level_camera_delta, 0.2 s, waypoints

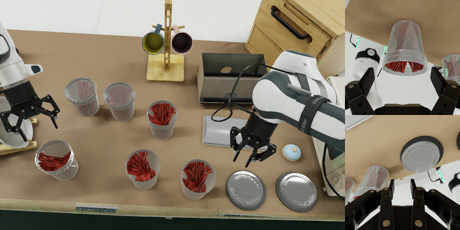R 236 728 295, -23 88 -42, 88 0 -48, 35. L -371 710 362, 30 77 -56, 85 4 52, 88. Camera 857, 3 85 53, 100 -4 0

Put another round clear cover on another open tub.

R538519474501489500499 L497495513503501495500
